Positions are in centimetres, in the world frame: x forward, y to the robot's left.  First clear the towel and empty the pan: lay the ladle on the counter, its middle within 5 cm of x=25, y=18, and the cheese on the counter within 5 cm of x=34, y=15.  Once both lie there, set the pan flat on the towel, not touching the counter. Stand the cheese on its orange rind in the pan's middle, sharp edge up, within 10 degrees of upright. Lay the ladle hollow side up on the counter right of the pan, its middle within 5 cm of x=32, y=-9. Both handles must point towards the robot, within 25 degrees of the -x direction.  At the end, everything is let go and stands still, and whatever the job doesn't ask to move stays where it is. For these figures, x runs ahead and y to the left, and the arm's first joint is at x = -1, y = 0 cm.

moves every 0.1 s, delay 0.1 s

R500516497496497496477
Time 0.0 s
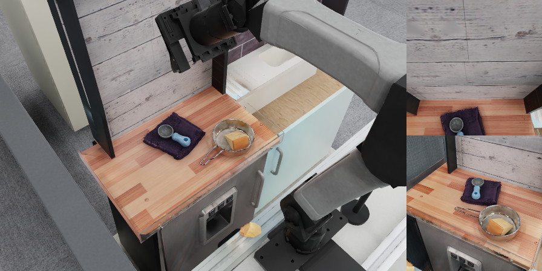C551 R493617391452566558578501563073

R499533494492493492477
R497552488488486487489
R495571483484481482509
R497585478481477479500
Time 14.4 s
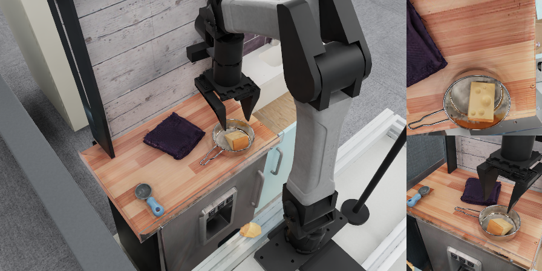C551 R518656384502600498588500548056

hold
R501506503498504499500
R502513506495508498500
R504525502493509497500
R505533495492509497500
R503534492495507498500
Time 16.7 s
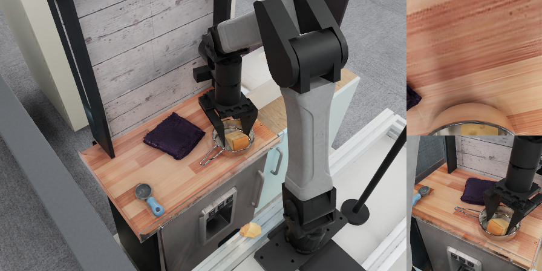C551 R519673386504600491592500539056

hold
R500500501501500501493
R500500501501500501493
R500499500500500500487
R500498501501500500487
R499498501501500500487
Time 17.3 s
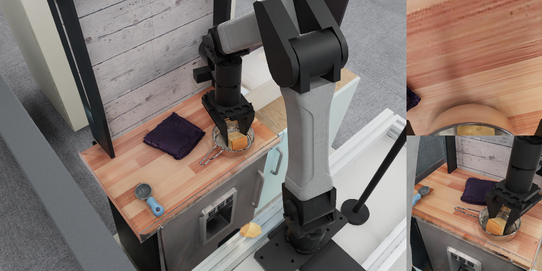C551 R519674386503600492592500539036

R500498501501500500487
R500498501501500500493
R500498501501500500487
R500498501501500500493
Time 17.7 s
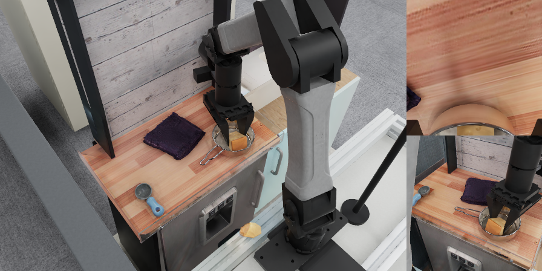C551 R519674386503600492592500539034

R500498501501500500493
R496488506503499502493
R493477512506499503490
R490465512506499503490
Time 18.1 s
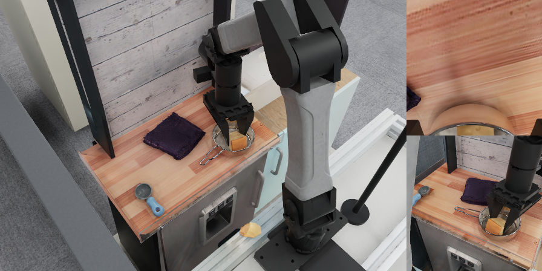C551 R519673386503600491592500539033

R488456512506498503490
R492463508504499502490
R497474503501500501490
R499485502
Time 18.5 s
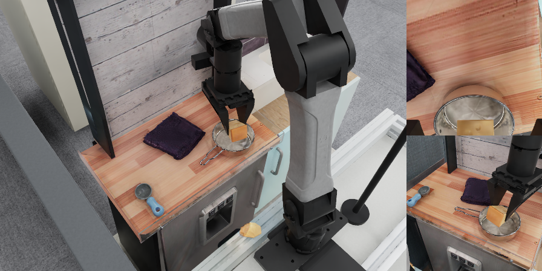C551 R518663386504600491592500540033

R497490505
R495492508503501502490
R495492508503501501490
R495492508503501501490
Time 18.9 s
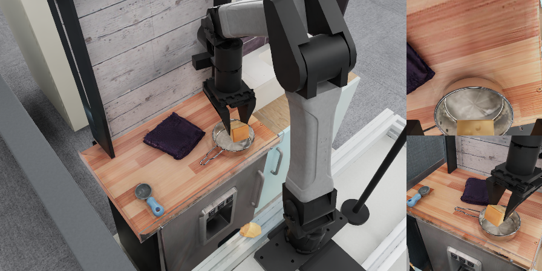C551 R519662386504599490592500539033

R497494506
R499496503
R500498501
R499498501
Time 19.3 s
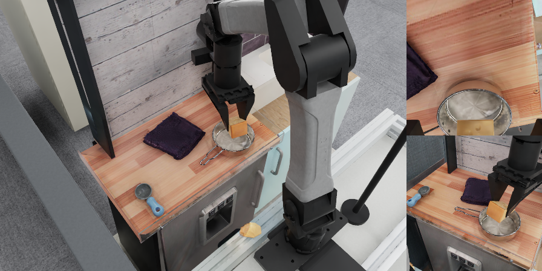C551 R518661387503600492592500539033

hold
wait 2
R494500494504499503490
R489501487507498505490
R479500482515497508490
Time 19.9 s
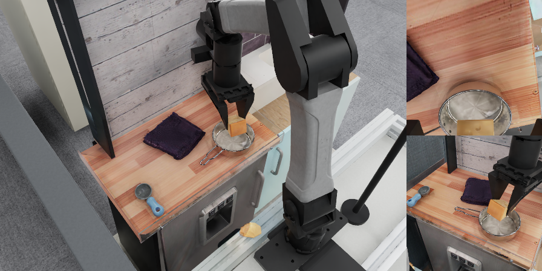C551 R517660388501600496592500539033

R472500478519497509490
R467499478522498511490
R468499478523499511490
R470502479523500511490
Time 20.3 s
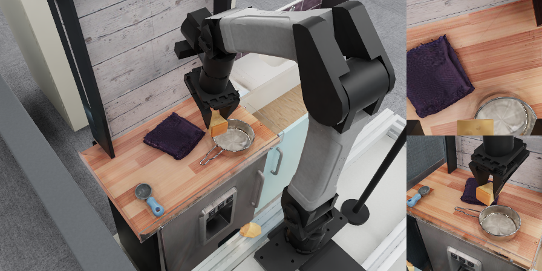C551 R504656385485596525589503545033

R471506479524500510490
R472512480524501510490
R474517481524502509490
R477528482523503507490
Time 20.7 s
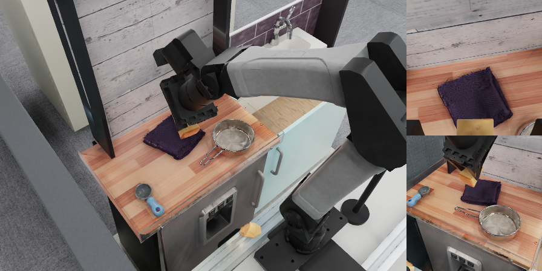C551 R486652379461573556585506552033

R480537483524503504490
R483538485525504503490
R485539487526504502490
R489539489526504501490
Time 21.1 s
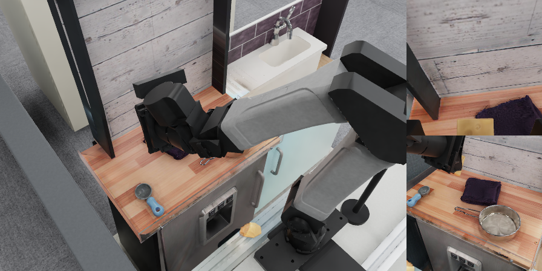C551 R469654374446540574583509556033

R493540490526504498490
R498541493522505494490
R501541496518505491490
R509538500511505488490
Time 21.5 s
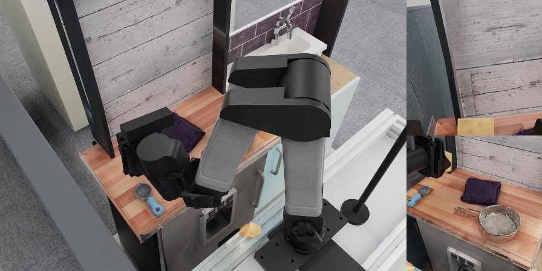C551 R459658371443513581582510557033

R512535502506504487490
R508523503504502492490
R504515501503501496490
R504513500502500495490
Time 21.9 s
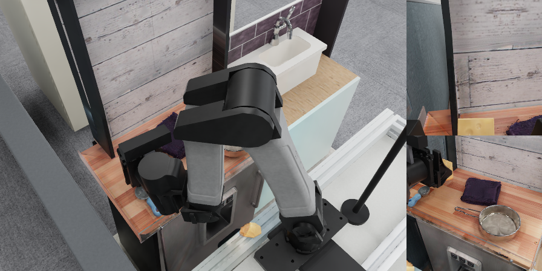C551 R460664371446510583584503554033

R505513500501500494490
R505512499501500494490
R505512500501500495490
R505512500501500495490
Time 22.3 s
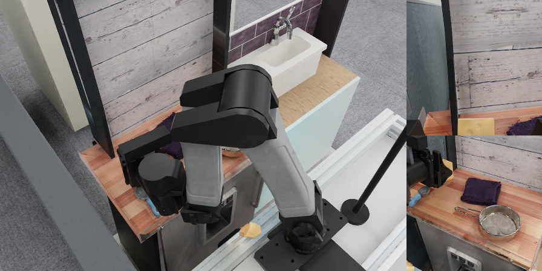C551 R460665371446510584584502554033

R504511499500500495490
R503507499500500497490
R502504499
R502503499
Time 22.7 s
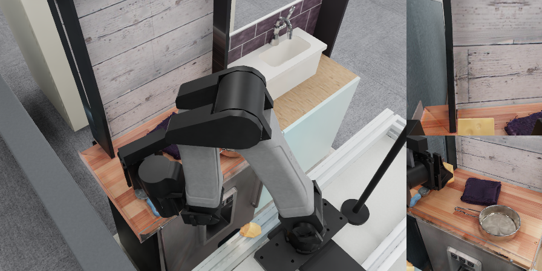C551 R460667371446511584584499554033

R501501499
hold
hold
R501501500500500500530
R501501500500500500530
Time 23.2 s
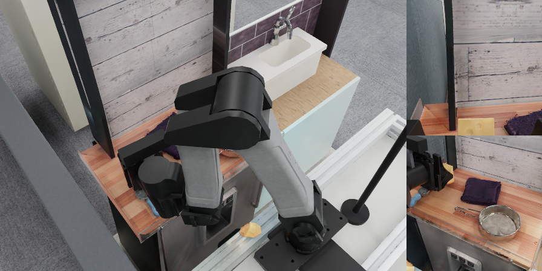C551 R460667371446511584584499554040

R501501500500500499522
R502501500
hold
hold
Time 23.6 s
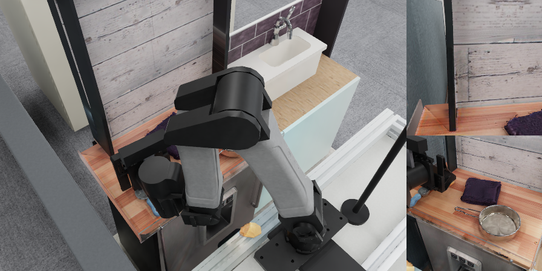C551 R460667371446511584584499554063

hold
R504493498
R506485496500500501500
R506470494
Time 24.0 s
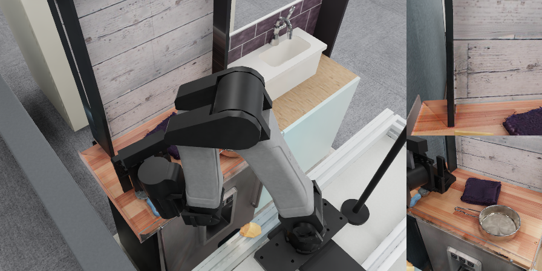C551 R462668371447514583584495554062

R504458494500501505500
R505454496496507508494
R506454498491512511494
R513464501485521514500
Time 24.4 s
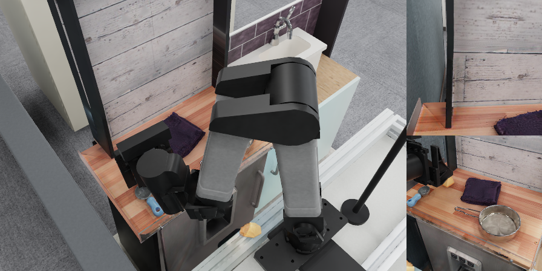C551 R467661368451520585585490552054

R514468504481528519500
R517472506480533523500
R516474509480537527500
R512480507480538529500
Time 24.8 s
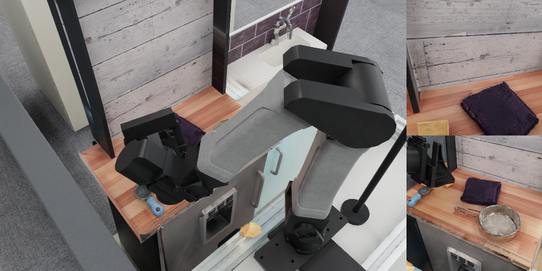C551 R480659368480541589596488527056

R509487506479539529500
R506491503480538528500
R506496501478538526500
R508500499477537523500
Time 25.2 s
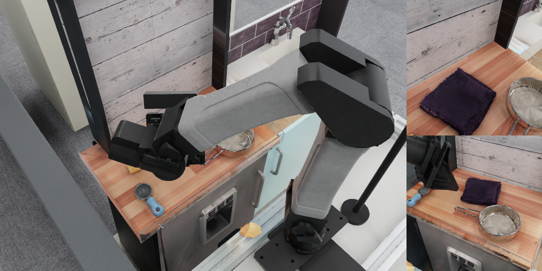C551 R490656369508555583600496494056

R509501498477537521500
R510502497477536519500
R511503496477535516500
R509504494480529513500
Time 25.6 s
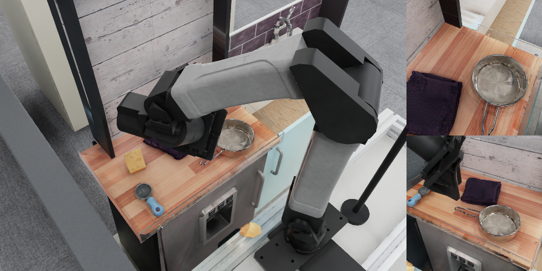C551 R501656370532574559589499453056

R505505492483523511500
R497504493489515509500
R492501496494509508500
R488498499497506507500
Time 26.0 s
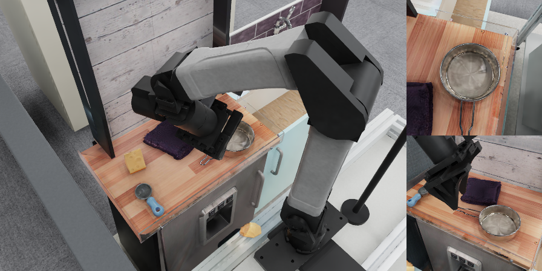C551 R504658367538582543580495440056

R490497501498505506500
R490497502499504506500
R491497503499504506500
R493497502499503504500
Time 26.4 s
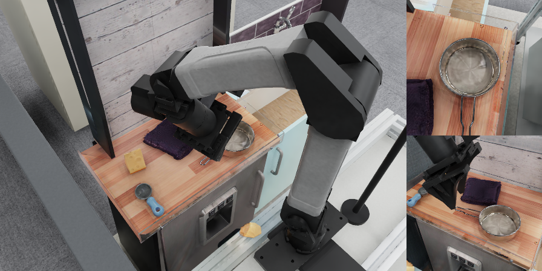C551 R503658367536584541578496438056

R495498502500502503500
R497499501
hold
hold
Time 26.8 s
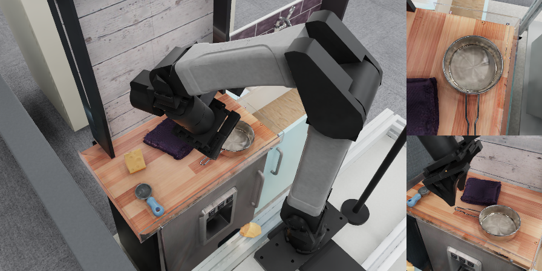C551 R502657368535585540577498437056

hold
R507510504499500498500
R514521507498501496500
R520530511498500495500
R527536509497499492500
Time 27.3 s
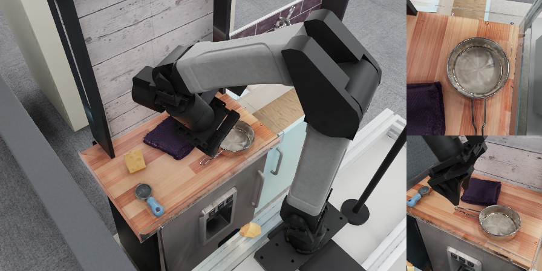C551 R502661372534585540575501433056

R526531506497497492500
R524525504497496493500
R516516503498496495500
R509511503499496497500
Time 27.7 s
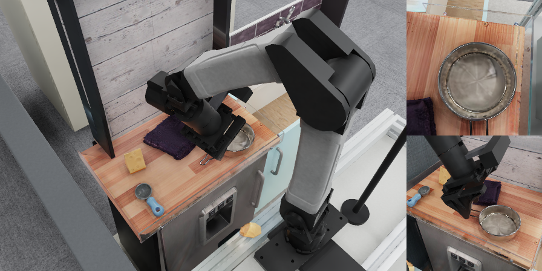C551 R506668375535585539574500433056

R507508499499496497500
R509507496499497496500
R511507494498497496500
R511507494498498496500
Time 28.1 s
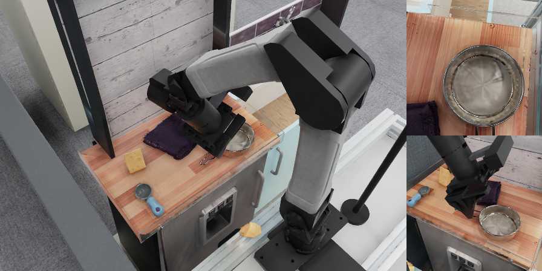C551 R505669377533585540575502434056

R511507494498498496500
R510506494498498496500
R508505495499498497500
R505502498
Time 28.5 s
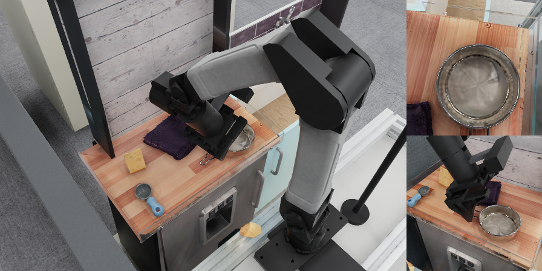C551 R507670376535585538576499434056

R503500500
hold
R500498502
R500498502
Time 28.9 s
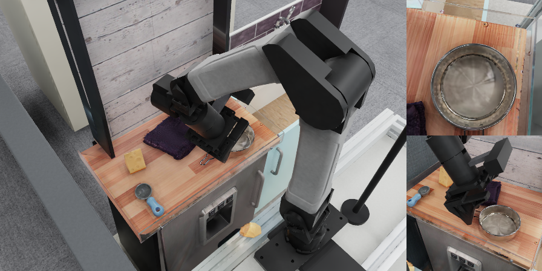C551 R508671375535585538576497435056

R500498501
hold
R499499500500500500460
R499499500500500500460
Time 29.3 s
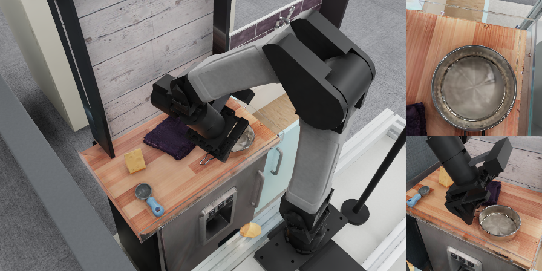C551 R508671375536585539576497435049

R499499500500500500460
R499499500500500500480
R499499500500500500483
R499499500500500500483
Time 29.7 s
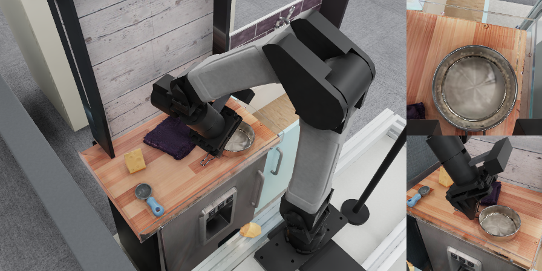C551 R508671375536585539576497435018

R499499500500500500483
R495490504502500502490
R491481507503500504490
R490471508504500504490
R488464509504500505490
R493471506503500503490
R498481502501500501490
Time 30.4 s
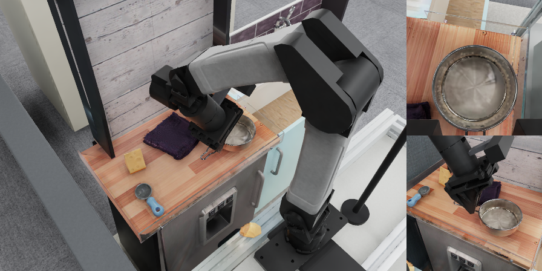C551 R508664376536585539576498435018

R499489501
R496492503
R494492505502500502490
R494492505502500502490
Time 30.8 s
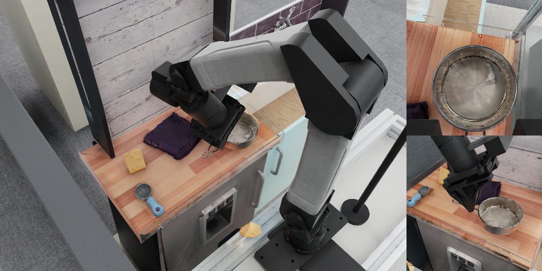C551 R509662375537585538576495435018

R494492506502500502490
R493492506502500503490
R495494505
R497496502
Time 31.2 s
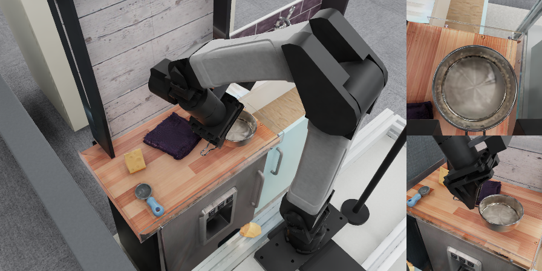C551 R508661376536585539576497435018

R498498501
R498498501
hold
hold
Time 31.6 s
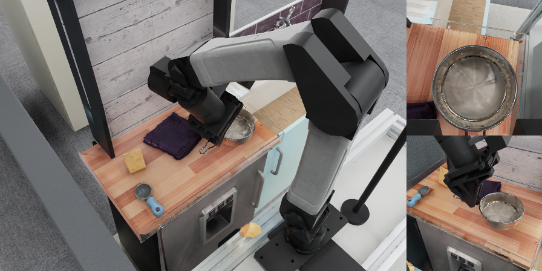C551 R507660376535585539576499435018

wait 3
R501503496499494499490
R501507492498488497490
R498507492497478497490
R498509491496470496490
R499509491495464495490
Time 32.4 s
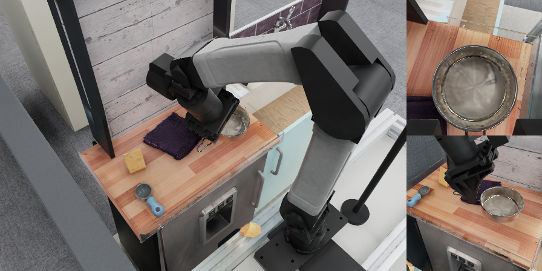C551 R504659377526585546585503448018

R500509491494462494490
R501510491494460492490
R503511491494460492490
R502513491494460492490
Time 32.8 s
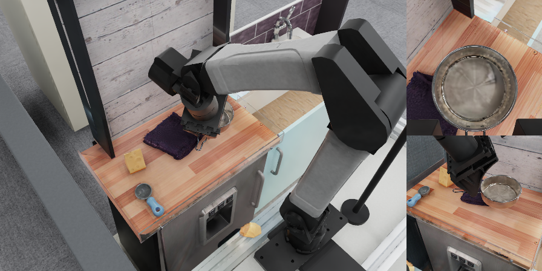C551 R500658379509584554597504477018

R501515490494459493490
R499518490494459493490
R499519489494458493490
R499524488493458493490
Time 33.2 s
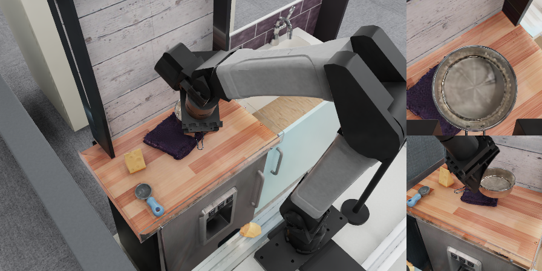C551 R497658379488584553598501520018

R499527487492458493490
R499530486492463494490
R500533486492468494490
R503531486492477494490
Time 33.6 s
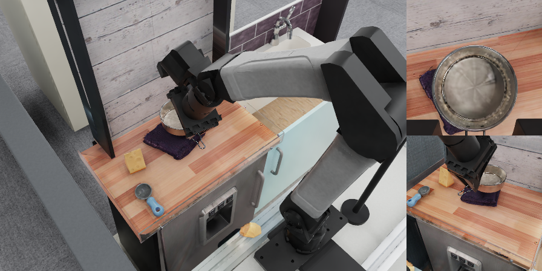C551 R494660380472584546585499552018

R507527485493485495490
R502522492496491498490
R498520498499495500490
R500520497498497500490
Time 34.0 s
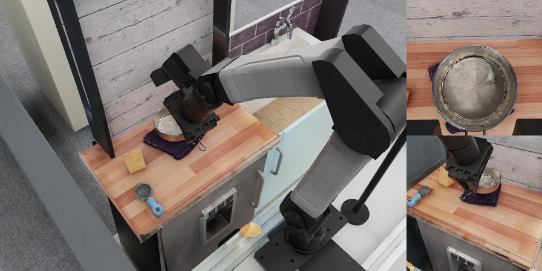C551 R492662380468584543579499561018

R506522491496498497490
R510524488494498496490
R509523489494499496490
R508521489494499496490
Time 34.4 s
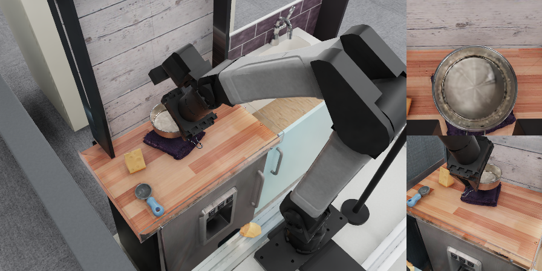C551 R491662381466582545579499562018

R508521490494499496490
R507517491495499497490
R504510495497499498490
R501504498
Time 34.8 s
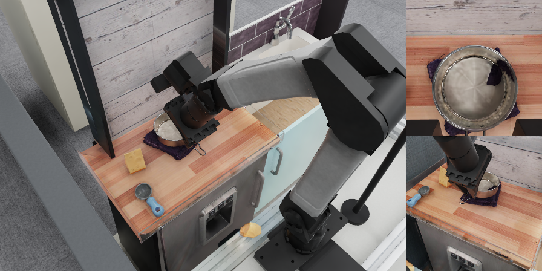C551 R493667378468586541578499563018

hold
hold
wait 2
R500500500500500500533
R500500500500500500533
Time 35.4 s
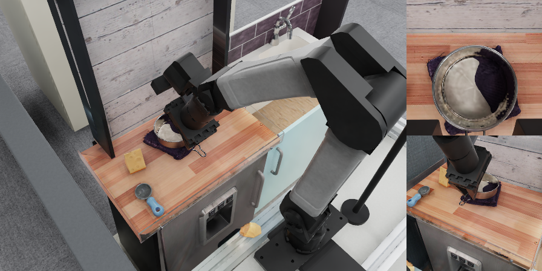C551 R493667379468586541578499563021

R500500500500500500529
R500500500500500500508
hold
hold
